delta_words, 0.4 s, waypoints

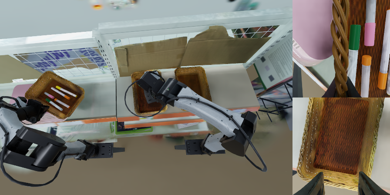R 17 644 261, -15 90 40, 95 2 31, 40. L -545 689 200, 4 89 45, 43 -43 80, 7. Camera 846, -3 94 34, 100 3 0

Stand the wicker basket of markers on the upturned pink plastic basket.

R right 0 tipaway 0 close 1 L left 93 up 11 near 2 tipaway 2 ccw 25 close 7
